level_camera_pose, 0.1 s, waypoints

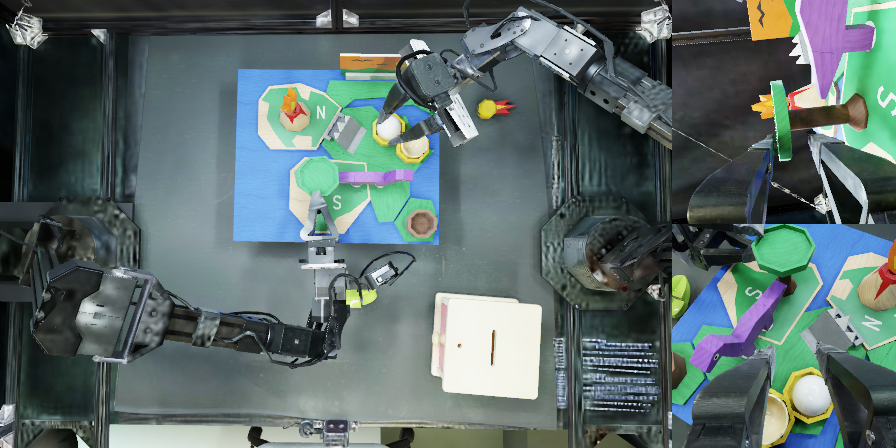R 64 674 175, -70 59 -40, -49 2 87, 28. L -42 705 76, 0 7 100, -2 100 -7, 23. Camera 861, -2 100 5, 100 2 0
R516669294430559460451502587028 L489676269500507600498600493023

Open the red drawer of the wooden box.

R516669294430559460451502587027 L489675266500507600497600493024
